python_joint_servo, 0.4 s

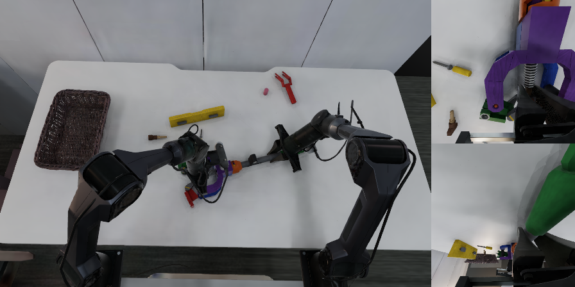R joints -2 123 -68 36 53 46, 337 -209 22, -12 51 -85, -96 -27 -3, 21. L joints -43 121 -71 -3 44 34, 266 43 31, -3 -4 -100, -97 -26 4, 20. Camera -9 15 903, 41 -3 -91, -1 -100 3
right.servo_j([-0.040, 2.154, -1.184, 0.627, 0.917, 0.796])
right.gripper.move(0.021)
left.servo_j([-0.751, 2.115, -1.247, -0.054, 0.772, 0.602])
left.gripper.move(0.020)

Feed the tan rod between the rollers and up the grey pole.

right.gripper.move(0.000)
left.servo_j([-0.757, 2.119, -1.256, -0.049, 0.763, 0.594])
left.gripper.move(0.000)
